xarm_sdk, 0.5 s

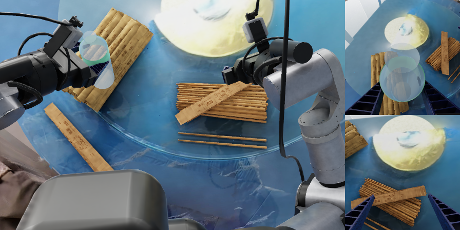R 441 -315 184, 53 16 -83, 28 -96 -1, 103. L 467 37 236, 50 -60 -62, -76 -65 2, 61. Camera 96 -105 1084, 24 -2 -97, -9 -100 0
right.set_servo_cartesian([440.9, -315.2, 184.3, -179.5, -33.8, 15.7])
right.set_gripper_position(850)
left.set_servo_cartesian([467.0, 36.5, 236.2, 178.5, -51.6, -48.2])
left.set_gripper_position(501)

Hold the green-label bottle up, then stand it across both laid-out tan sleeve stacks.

left.set_servo_cartesian([547.4, 159.7, 300.2, 179.8, -55.7, -30.0])
left.set_gripper_position(370)
